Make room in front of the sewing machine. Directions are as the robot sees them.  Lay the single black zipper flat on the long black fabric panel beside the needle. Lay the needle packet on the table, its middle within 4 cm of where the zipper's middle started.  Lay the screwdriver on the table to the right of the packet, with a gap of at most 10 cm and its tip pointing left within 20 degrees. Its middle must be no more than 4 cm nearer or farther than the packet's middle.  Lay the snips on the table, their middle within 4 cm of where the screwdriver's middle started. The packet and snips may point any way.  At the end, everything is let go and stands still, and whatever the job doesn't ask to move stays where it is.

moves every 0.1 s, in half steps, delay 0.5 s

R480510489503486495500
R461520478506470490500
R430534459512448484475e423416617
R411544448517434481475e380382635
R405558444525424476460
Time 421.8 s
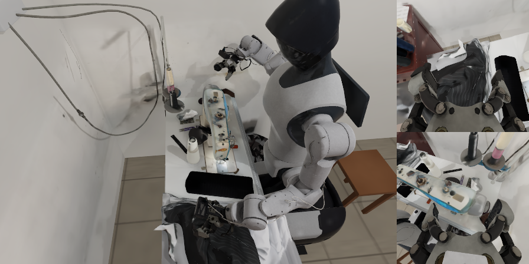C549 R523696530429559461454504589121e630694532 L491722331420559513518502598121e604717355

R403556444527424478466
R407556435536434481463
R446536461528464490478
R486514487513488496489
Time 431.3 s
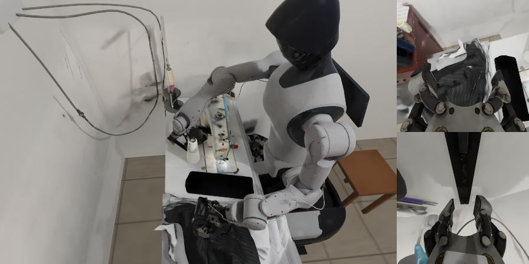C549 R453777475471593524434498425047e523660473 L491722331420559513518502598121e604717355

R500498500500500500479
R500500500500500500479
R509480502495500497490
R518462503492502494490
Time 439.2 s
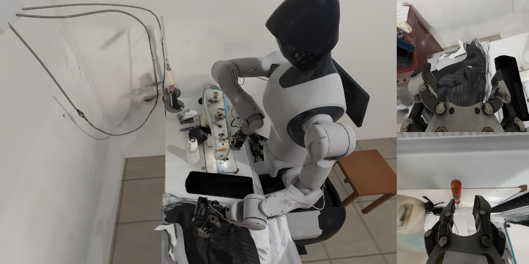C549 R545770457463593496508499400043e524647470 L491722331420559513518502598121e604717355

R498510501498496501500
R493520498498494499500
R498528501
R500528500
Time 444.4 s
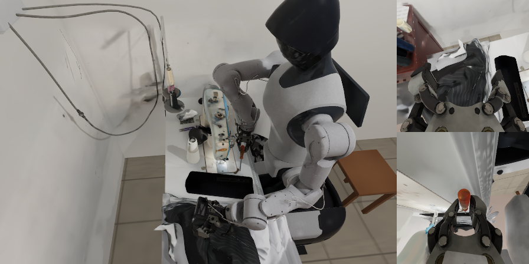C549 R560776449492593464597499474025e525649464 L491722331420559513518502598121e604717355

R495456504526522491500
R494460508545540483500e503426526
R495446497546548479500e503424541
R496434499543554475500
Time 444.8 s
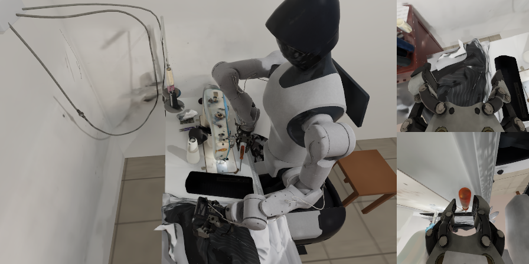C549 R560775449492593465596498473038e525646467 L491722331420559513518502598121e604717355

R490416507539558477500
R486402516535560476500
R477388529526560476500
R467378538519560478500
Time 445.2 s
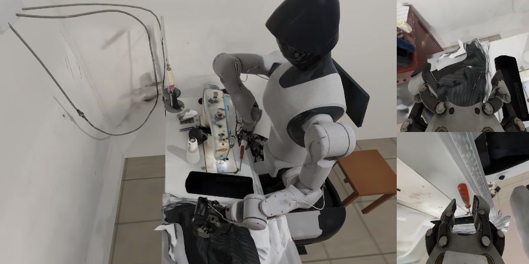C549 R562767454500600496585498448038e526634470 L491722331420559513518502598121e604717355

R452376545510556483500
R446380551503554487500
R434388554498556492500
R424394555493558496500
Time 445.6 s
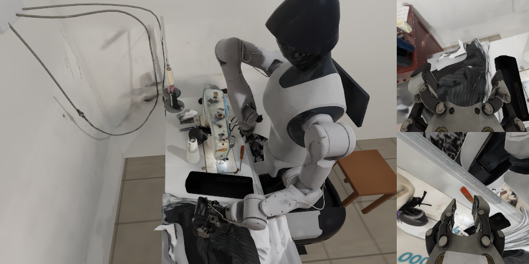C549 R564749459524595518556502417038e530619481 L491722331420559513518502598121e604717355

R406412556490560501500e583478620
R393424555488562501500e571498605
R383444549488562501500
R374460546488560503500
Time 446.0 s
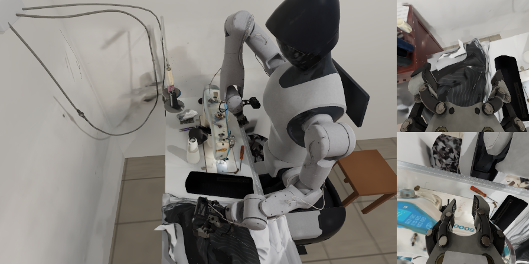C549 R556725469542590510520502402038e542603503 L491722331420559513518502598121e604717355

R372478540492554500500
R370492534493550498500
R376520533495546495500
R381540534495544495500
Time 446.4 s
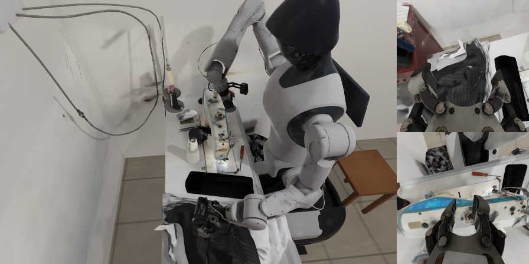C549 R536711479542589485477494403038e553600520 L491722331420559513518502598121e604717355

R403574531498544492500
R421598530500546494500
R449614512507556494500
R465618493511566495500
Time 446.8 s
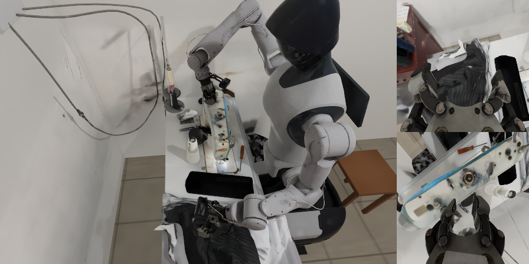C549 R509709485532589466444489418038e549606524 L491722331420559513518502598121e604717355

R484600467513570494500
R496586455515574494500
R495570452513576494500
R494568456512576492500
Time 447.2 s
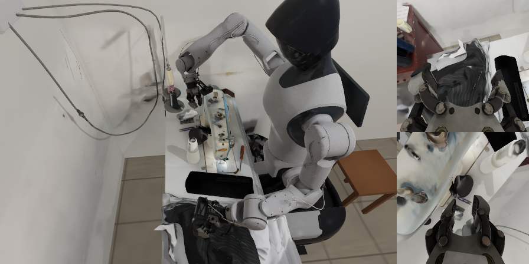C549 R489726489518589458418490443038e539619524 L491722331420559513518502598121e604717355

R487564468509574493500
R479562479508572498500
R472560497505572503500
R470558504502572506500e488560510
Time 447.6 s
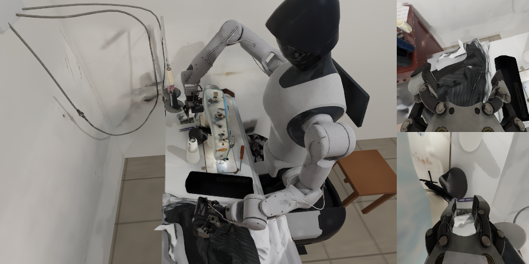C549 R483744482496593464400493495038e535626523 L491722331420559513518502598121e604717355

R469558517505572511500e491566511
R469556523506572513500
R478552527508566514500
R480548526511558516500
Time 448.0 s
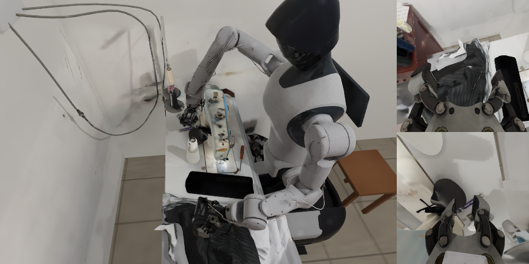C549 R476756479479595478414492550038e530632518 L491722331420559513518502598121e604717355

R486540525510548514500
R488532524510540512500
R490520530505528511500e497524488
R491510534498516509500e500506500
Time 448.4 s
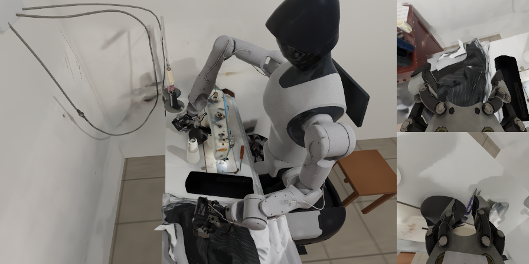C549 R470767486465593502453480586038e527644516 L491722331420559513518502598121e604717355

R487500529500506506500
R483494513
R484492502497498505500
R486494502497496505500
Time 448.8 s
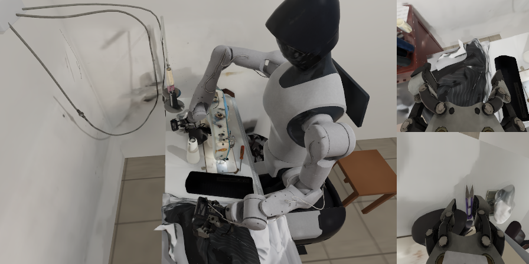C549 R470775491462590521484471594038e526652513 L491722331420559513518502598121e604717355

R486494502497498505500
R490496503
R494496500
R496498499
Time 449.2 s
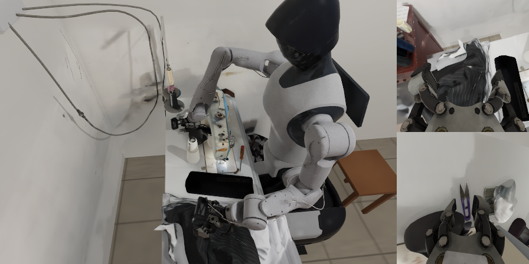C549 R470776495463590523487471595038e525653512 L491722331420559513518502598121e604717355

hold
hold
hold
hold
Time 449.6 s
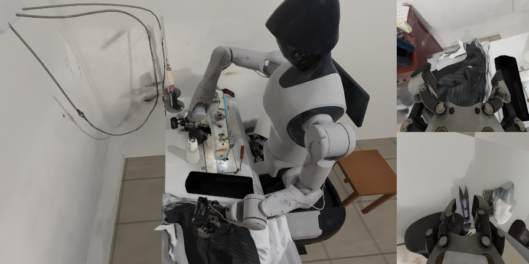C549 R468775495461590522487471595038e526653513 L491722331420559513518502598121e604717355

R501502502498496499500
R503504503493494498500
R505502509491496496500
R505504505491496496500
R505504505491496496500e499486498
R505504505491496496500e498484494
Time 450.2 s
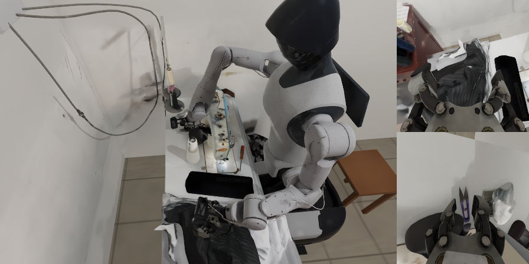C549 R468775494461590520486473595038e526652514 L491722331420559513518502598121e604717355

R501500504495496497500
R502502499495496497500
R502502501495496497500
R502502506496496499500
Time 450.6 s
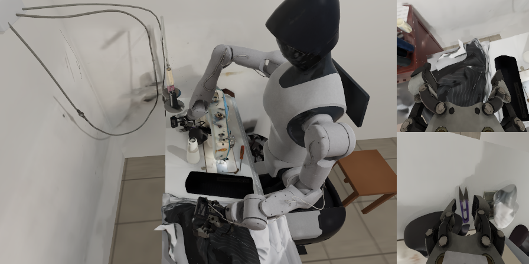C549 R469776495462592513483480597038e527651516 L491722331420559513518502598121e604717355

R501502504496498499500
R501502504496498499500e495490491
Re494488485
R501500502498496499500
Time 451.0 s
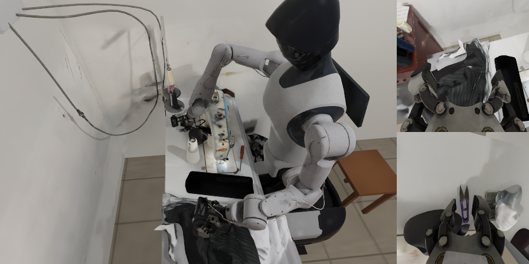C549 R469776495463593508480484597038e527650516 L491722331420559513518502598121e604717355

R499502496
R500506500
R502508501
R506510498e493500483
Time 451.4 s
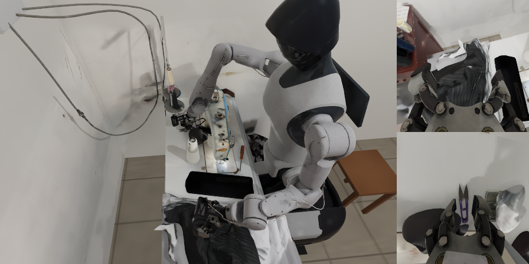C549 R470777497464593505480486597038e527649516 L491722331420559513518502598121e604717355

R503510497e492500479
R504510499
R500500500500500500500
R500500500
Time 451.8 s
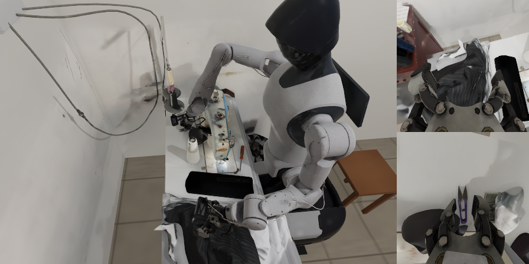C549 R469777496464593504479488597038e526649515 L491722331420559513518502598121e604717355

hold
hold
hold
R503502497
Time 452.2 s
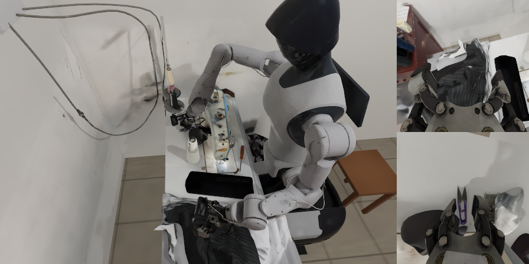C549 R468777497463593504479487597038e526649514 L491722331420559513518502598121e604717355

R507504496
R507504496498500499500
R508506498499500496463
R504504499499500498463e494496487
R502502499500500500475e494496487
R504502499502498499480
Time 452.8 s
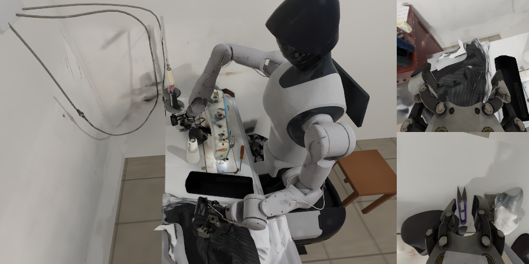C549 R468777496463593504479488597038e526649514 L491722331420559513518502598121e604717355

R504502499502498499480
R504502499499498498480
R504502499
hold
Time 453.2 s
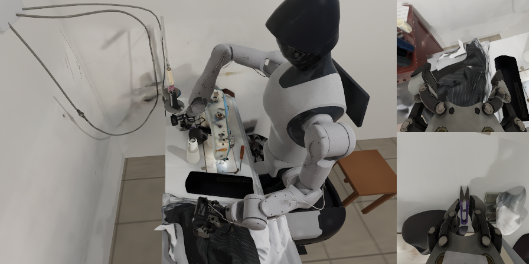C549 R469777496463593503480489597021e526648513 L491722331420559513518502598121e604717355

hold
hold
hold
R499496498509496502514
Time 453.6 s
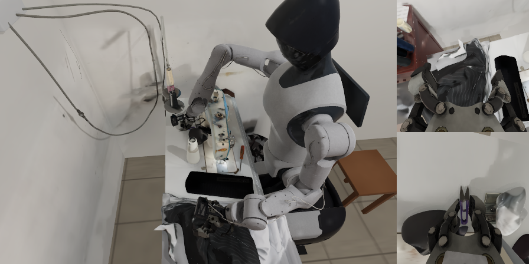C549 R469777496464593503479489597021e526648513 L491722331420559513518502598121e604717355

R497492497518492505500
R492484486521482507496
R488480479521476509489
R494468471511470501492
R505462459498466492500
R511446457495456489500
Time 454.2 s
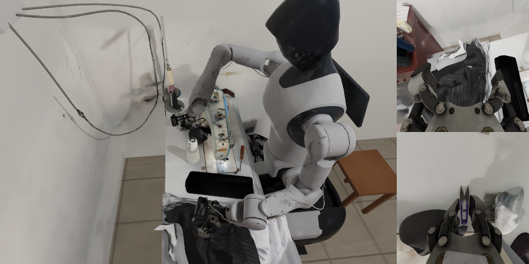C549 R469777497462592508477482596031e525647511 L491722331420559513518502598121e604717355

R518440453494446485500
R525434458491436484500
R527432463492432486500
R530436475493430490500
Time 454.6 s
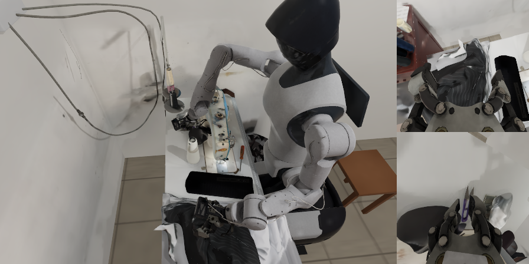C549 R470772491462592507458476588020e524642506 L491722331420559513518502598121e604717355

R530438481492426492500
R530442496488426493500e522468533
R528442505486428496500e523478545
R519438515481432499500
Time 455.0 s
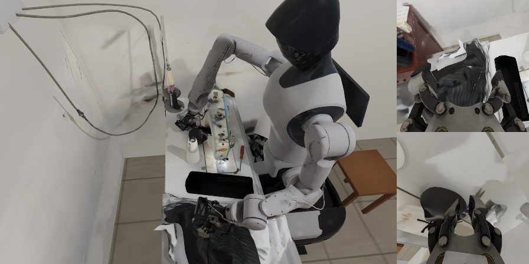C549 R477761482476596487421489561020e526631506 L491722331420559513518502598121e604717355

R516434518479430498500
R511430530476432496500
R509426533472434495500e515514546
R515414531469436494500e511510530
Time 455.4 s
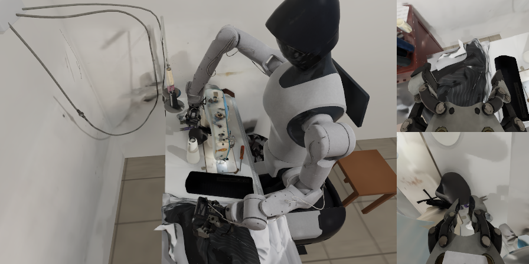C549 R486751480495596471400498509020e530624509 L491722331420559513518502598121e604717355

R526404526468436490500
R544402502478452489500
R561404481489468491500
R587414461493482496500
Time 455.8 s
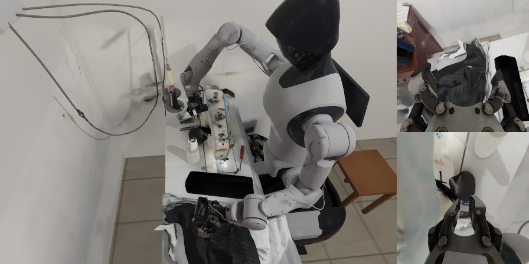C549 R491737485519589458410499457020e533623517 L491722331420559513518502598121e604717355

R599428460496492499500
R615446466496500499500
R622458474494502500500e594448553
R629474478493504498500
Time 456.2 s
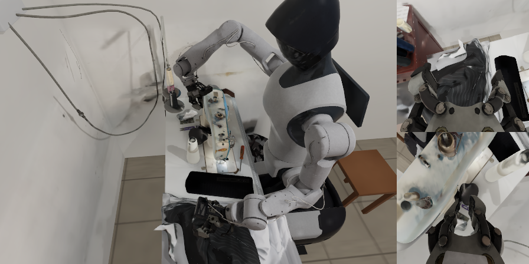C549 R502719486542579455430496428020e538619520 L491722331420559513518502598121e604717355

R627484479491504498500
R626506475490500493500
R622522470489498489500
R604556465487500489500
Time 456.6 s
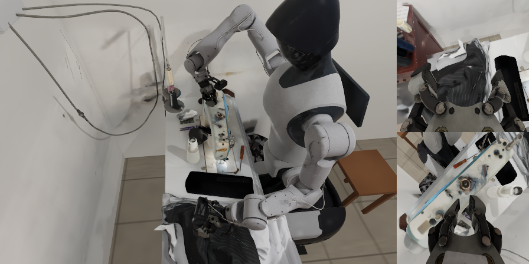C549 R524709480544578455432496427020e551607525 L491722331420559513518502598121e604717355

R586580459485504490500
R570602462488514493500
R561612464489522497500
R542616465493532504500e491618558
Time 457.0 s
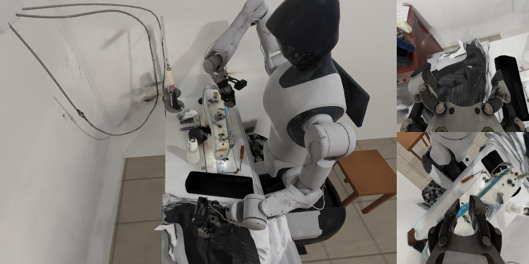C549 R549710476547573451431495427020e561605534 L491722331420559513518502598121e604717355

R530620465496538509500e511630561
R500614456503546518500
R479614454509552524500
R456600454519556530500
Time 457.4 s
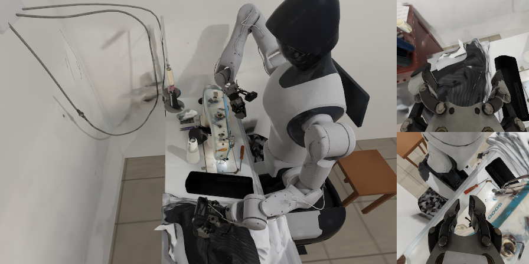C549 R561730469542569441426489434020e558619542 L491722331420559513518502598121e604717355

R449592458527558530500
R449574460530552525500
R458564460533544520500e329556307
R466544468520520513500e366520328
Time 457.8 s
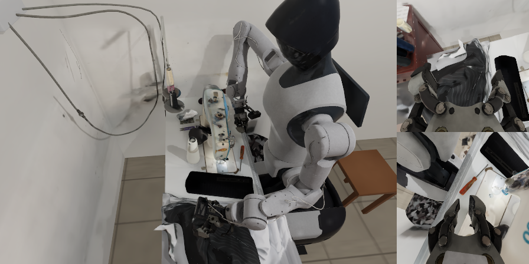C549 R558755461509576435412477459020e555642548 L491722331420559513518502598121e604717355

R475530476509500510500e429504387
R480520489502496506500
R488514495
R496508499
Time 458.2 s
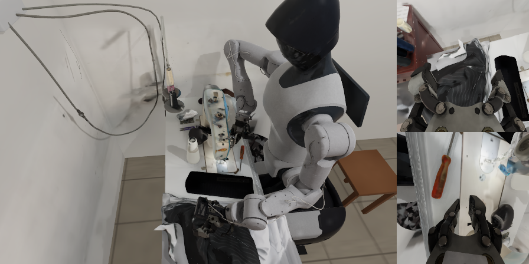C549 R544770457469586459407463494020e542659537 L491722331420559513518502598121e604717355

hold
hold
hold
hold
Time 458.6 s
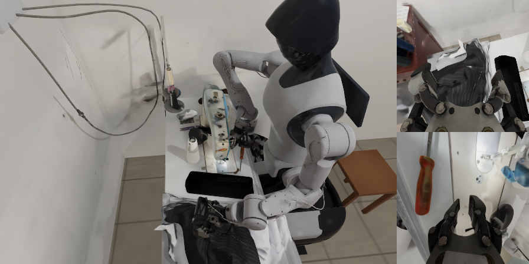C549 R541775454465586462409460492020e529661519 L491722331420559513518502598121e604717355

hold
hold
hold
R509488502513502494500
R519478507523504487500
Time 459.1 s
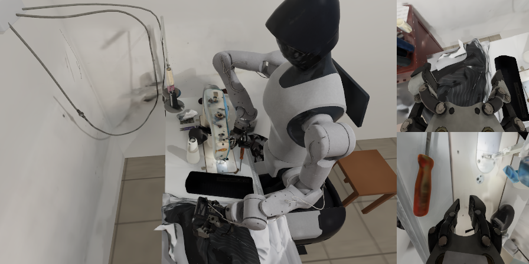C549 R540775454465586462409460492020e528660517 L491722331420559513518502598121e604717355

R534466501531502479508
R544466508539504470508e477456446
R551462498545510467514e475466424
R554462491549514468510
R550470465551520473510
R550478449552526477505e489530364
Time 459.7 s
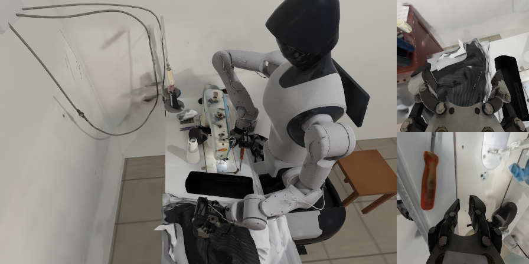C549 R545773457474594478405471489023e526657512 L491722331420559513518502598121e604717355

R530500423544530488500e503528339
R503518414542532501500
R487524433528524505500
R481524453516514506500
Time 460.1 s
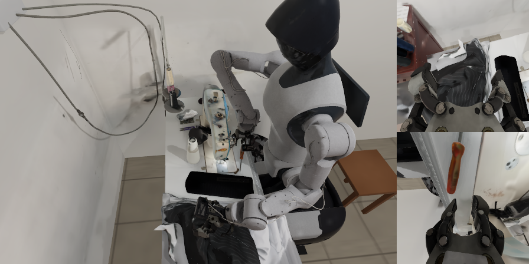C549 R557766459497598518400498497038e523654496 L491722331420559513518502598121e604717355

R487514483509506504500e515492450
R492506492e508492477
R496498499
R496498499
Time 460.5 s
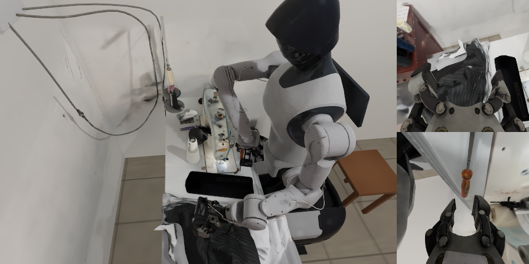C549 R560768445510589544402501520040e524658471 L491722331420559513518502598121e604717355

hold
hold
hold
hold
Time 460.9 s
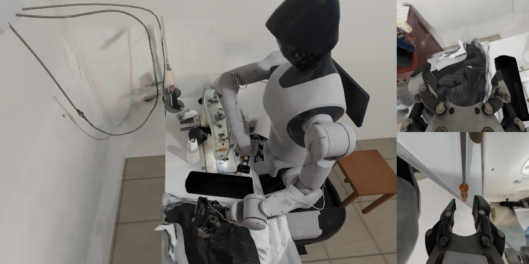C549 R559770443510588547403499523040e526658462 L491722331420559513518502598121e604717355

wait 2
R499510502
R499522504
R501530504
R502528501
R500522500
R500514500
R501508502500500500461
